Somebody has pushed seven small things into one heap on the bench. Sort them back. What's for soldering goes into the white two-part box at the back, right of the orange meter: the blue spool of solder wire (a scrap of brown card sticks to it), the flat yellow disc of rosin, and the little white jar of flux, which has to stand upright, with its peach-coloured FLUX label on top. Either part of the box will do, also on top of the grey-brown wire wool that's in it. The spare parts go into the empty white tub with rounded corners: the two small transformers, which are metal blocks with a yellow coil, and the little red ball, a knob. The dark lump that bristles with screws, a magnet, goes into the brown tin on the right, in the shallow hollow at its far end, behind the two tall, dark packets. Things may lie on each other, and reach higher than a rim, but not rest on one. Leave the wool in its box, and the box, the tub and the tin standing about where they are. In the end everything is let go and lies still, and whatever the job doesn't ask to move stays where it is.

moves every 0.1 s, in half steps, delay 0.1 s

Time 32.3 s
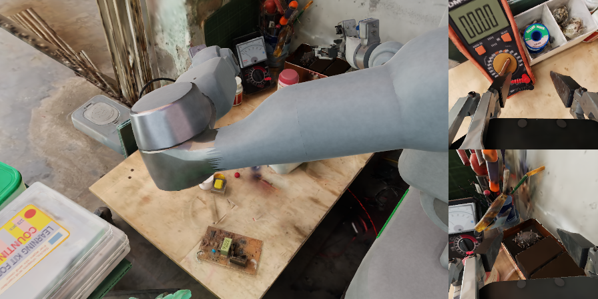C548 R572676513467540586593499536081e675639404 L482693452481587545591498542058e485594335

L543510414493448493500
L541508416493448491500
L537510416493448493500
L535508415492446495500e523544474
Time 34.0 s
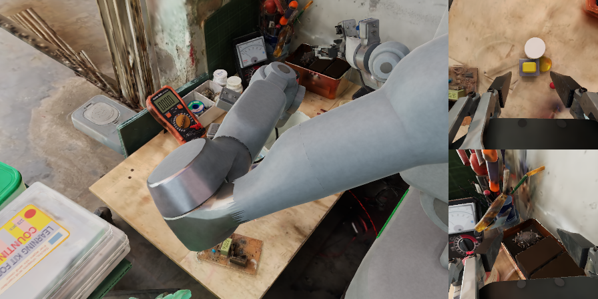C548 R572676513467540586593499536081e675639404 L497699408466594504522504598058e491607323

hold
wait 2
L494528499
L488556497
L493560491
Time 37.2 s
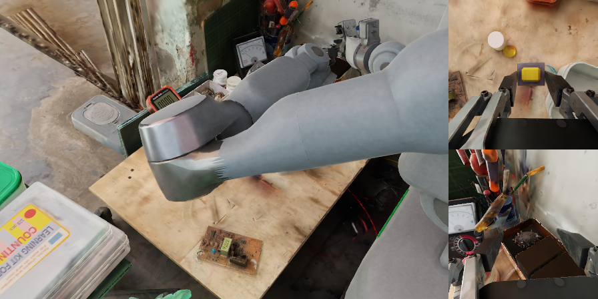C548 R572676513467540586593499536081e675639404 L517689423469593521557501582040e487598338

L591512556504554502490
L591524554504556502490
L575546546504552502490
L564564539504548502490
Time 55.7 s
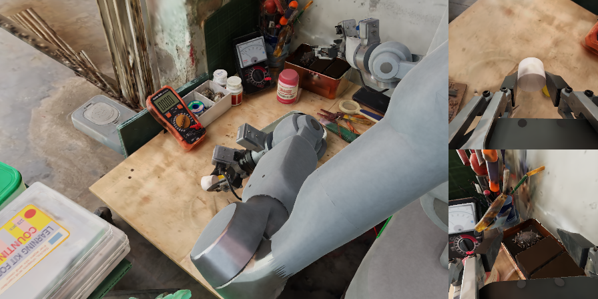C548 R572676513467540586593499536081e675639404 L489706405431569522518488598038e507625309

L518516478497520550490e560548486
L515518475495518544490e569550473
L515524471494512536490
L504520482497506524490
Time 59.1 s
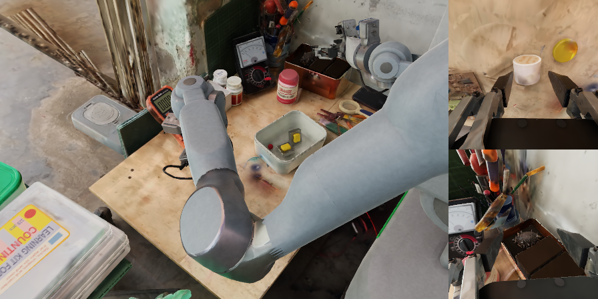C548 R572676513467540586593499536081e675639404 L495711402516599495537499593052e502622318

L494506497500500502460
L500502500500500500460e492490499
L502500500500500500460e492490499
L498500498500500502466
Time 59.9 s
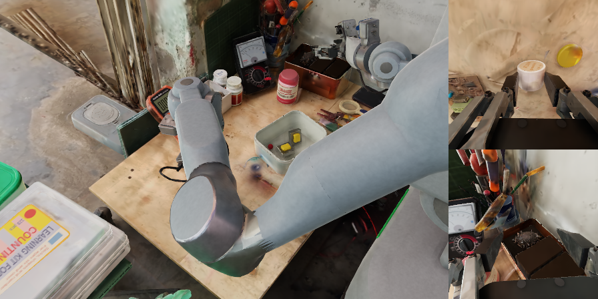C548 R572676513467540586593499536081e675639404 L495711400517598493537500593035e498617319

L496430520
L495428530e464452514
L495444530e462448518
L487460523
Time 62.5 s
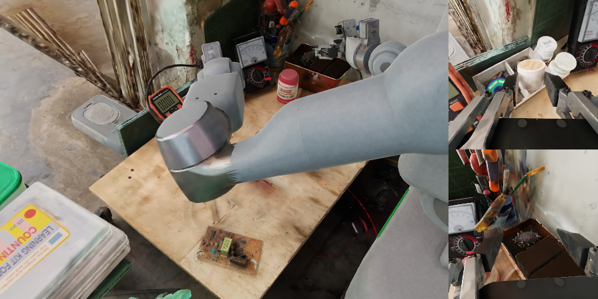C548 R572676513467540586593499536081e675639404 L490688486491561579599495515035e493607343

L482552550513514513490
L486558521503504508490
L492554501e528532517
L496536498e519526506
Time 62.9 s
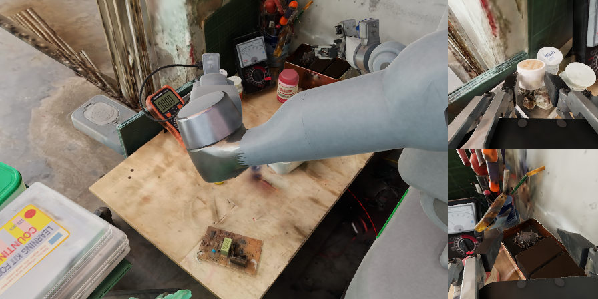C548 R572676513467540586593499536081e675639404 L488696493493555583600500509035e497610352

L498522500
L498508502500500500514
L500504500500500500509
L500502500500500500507
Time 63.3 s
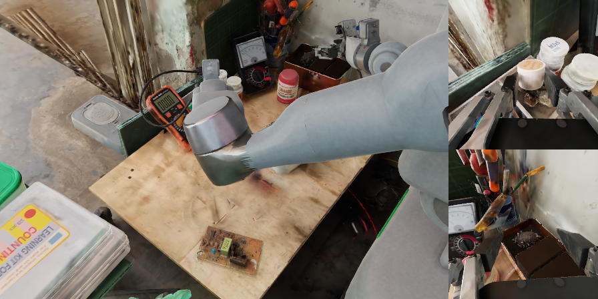C548 R572676513467540586593499536081e675639404 L487699493492556583600500509042e499613352

hold
hold
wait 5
L502474498
L503446494
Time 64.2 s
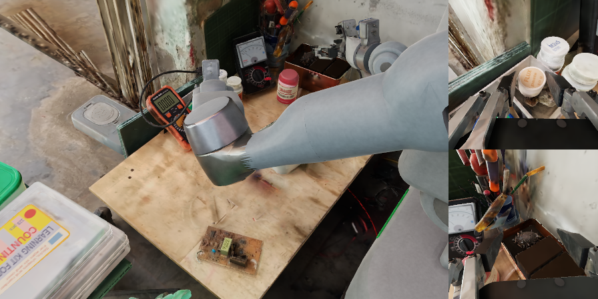C548 R572676513467540586593499536081e675639404 L488699492492556582600500509043e498612350

L502442464492492495500
L507458434483486492500
L520484412477484489505
L524496404475482487505e491506433
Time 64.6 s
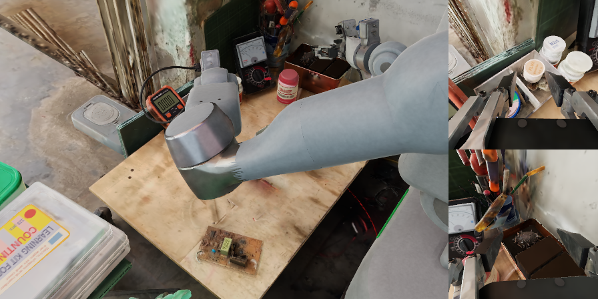C548 R572676513467540586593499536081e675639404 L487692480487566574598497519044e493609341

L523506398473480485500e499512436
L523510398473478485500
L519508397473478487500
L519510395473478487500
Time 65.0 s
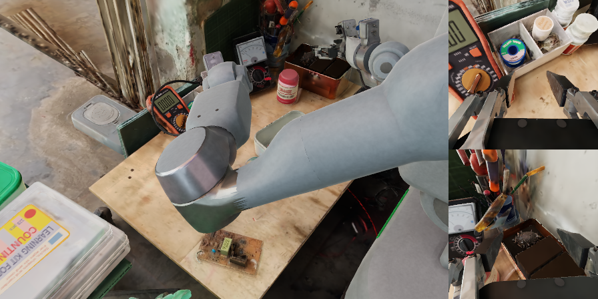C548 R572676513467540586593499536081e675639404 L490695460484580558594494535047e492609330

L517510395473480487500e487482468
L517510395471480487500e483472474
L509508394471480491500
L511510397471480489500
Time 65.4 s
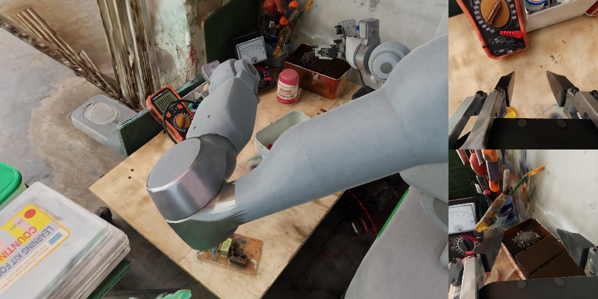C548 R572676513467540586593499536081e675639404 L493698435484593534585495553047e490607323

L512510405475480489500
L509508416477482491500e485470488
L509508437483488494500e480464496
L497502453488492499500
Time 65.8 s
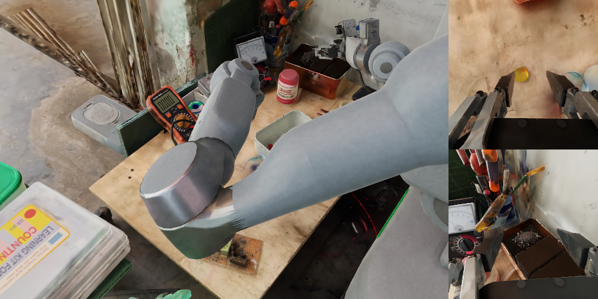C548 R572676513467540586593499536081e675639404 L495701418488598516577499564047e489604319

L499502474494496497500
L499500492
hold
L498498498
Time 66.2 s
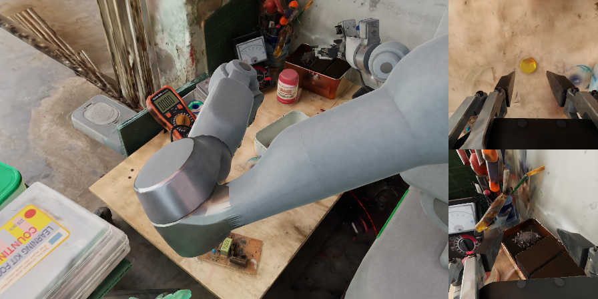C548 R572676513467540586593499536081e675639404 L495701415489598514575499566047e488603319

L498498498
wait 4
L498524502
L496550504
L500562500
L500558498e501504524
L498542500e495492524
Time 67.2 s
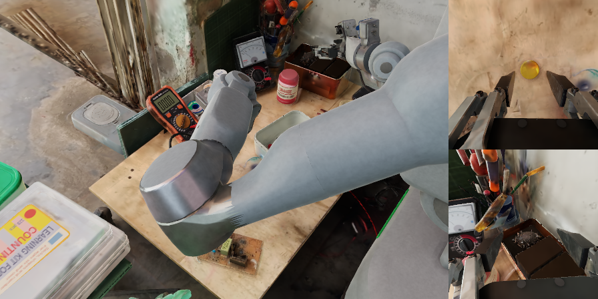C548 R572676513467540586593499536081e675639404 L495709416489598514576499565047e489604321

L494526499
L494514503
L500512504
L500508502500500500460e495490513
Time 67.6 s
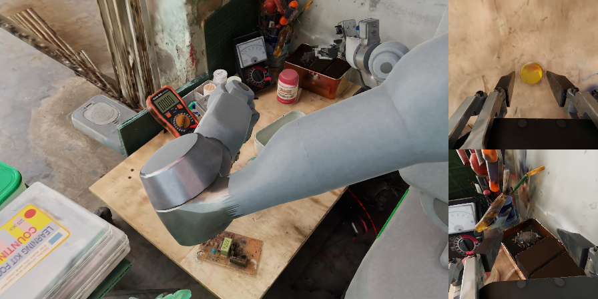C548 R572676513467540586593499536081e675639404 L494714416489598514575499566047e488603324

L502504500500500500460e493488511
L500500502500500502464
L502500502500500500469
L504500504500500500469
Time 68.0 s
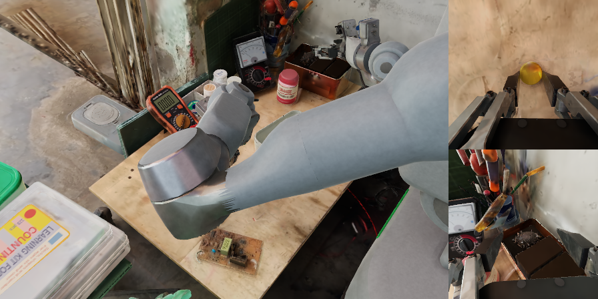C548 R572676513467540586593499536081e675639404 L494715416488598513575500566032e488602325

L502500502500500500469
L500476502
L498450502
L494430517
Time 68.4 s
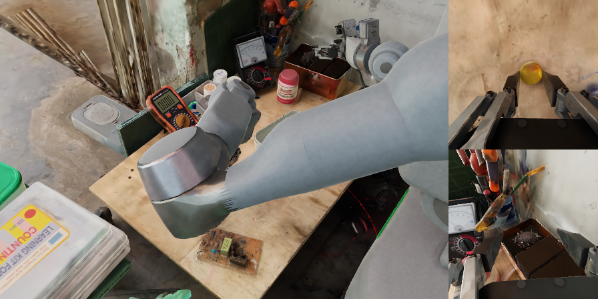C548 R572676513467540586593499536081e675639404 L494711416489599512575500566032e487601325

L495428528
L495444528
L493460525e486464521
L496480516e488472517
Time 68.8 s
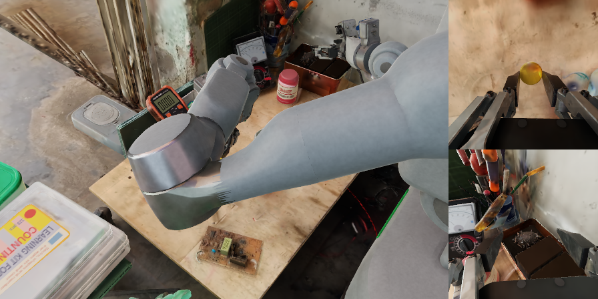C548 R572676513467540586593499536081e675639404 L494700420489599513575499566032e485597326

L493490505
hold
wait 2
L491494531506502505490
L481488562509504507490
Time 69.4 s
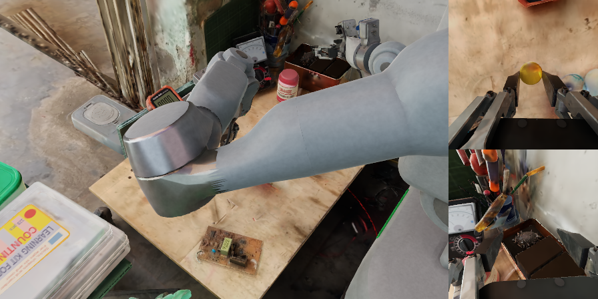C548 R572676513467540586593499536081e675639404 L493698423487598515576500565032e484594329

L474484592513508509490
L465480603515508512490
L465480605515506512490e503488561
L463480603515508512490e505484563
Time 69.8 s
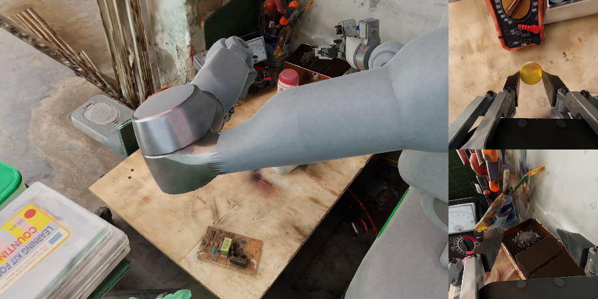C548 R572676513467540586593499536081e675639404 L488695443482595526580499561032e486594339

L459482602515508514490
L461484600515506512490
L465484599515506512490
L461484596515506512490
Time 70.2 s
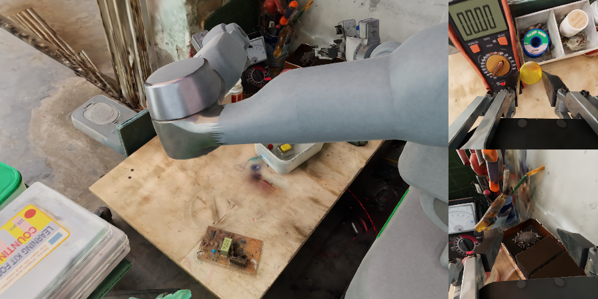C548 R572676513467540586593499536081e675639404 L482691462477590536583499556032e487593350

L473512567509504509490
L480538536506502505490
L491550509
L494544497e510508515
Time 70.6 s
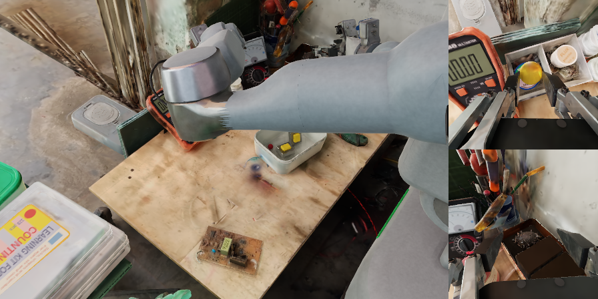C548 R572676513467540586593499536081e675639404 L478695474474586543585499553032e491595358

L498526498e506500515
L498514500
L496504502500500502514
L500502502500500502507
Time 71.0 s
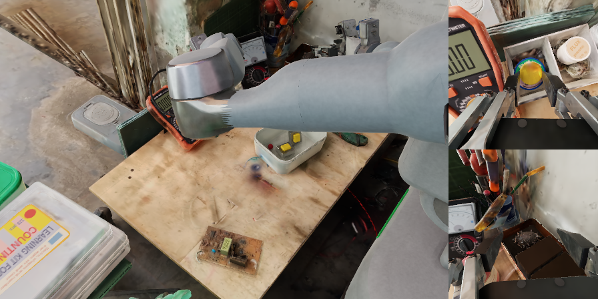C548 R572676513467540586593499536081e675639404 L478699474474587543585499553032e492595359

L500500502500500500505
hold
hold
hold
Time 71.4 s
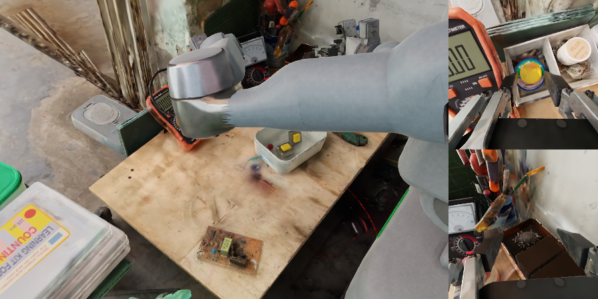C548 R572676513467540586593499536081e675639404 L478699474474586543585500553039e492595359

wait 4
L502478500
L500454500
L500436496
L503432490
L515440477
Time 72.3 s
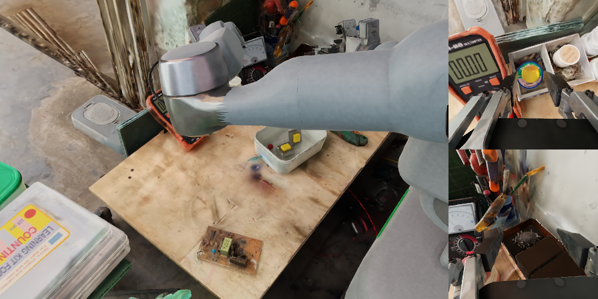C548 R572676513467540586593499536081e675639404 L478689472474587542585500553039e489591356

L520446468
L519462470
L516470480
L509484489e492480495
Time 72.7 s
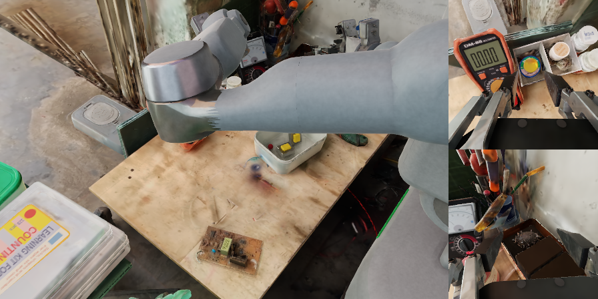C548 R572676513467540586593499536081e675639404 L481681467474587543585500553039e486587351

L502494496e496484502
hold
hold
hold
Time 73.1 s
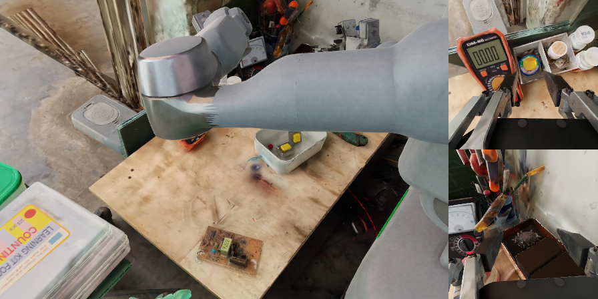C548 R572676513467540586593499536081e675639404 L481680466474586543585499553039e485585350

hold
hold
hold
hold
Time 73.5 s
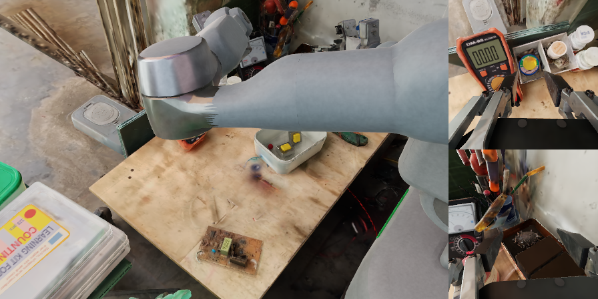C548 R572676513467540586593499536081e675639404 L481680466474586543585499553039e485585350

hold
hold
hold
hold
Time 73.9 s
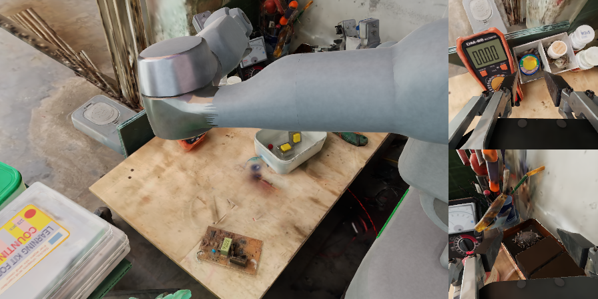C548 R572676513467540586593499536081e675639404 L481680466474586543585499553039e485585350

hold
hold
hold
hold
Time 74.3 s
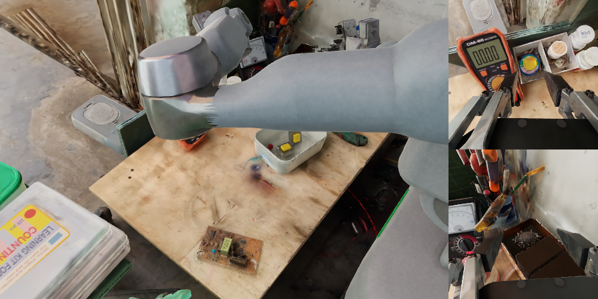C548 R572676513467540586593499536081e675639404 L481680466474586543585499553039e485585350

done
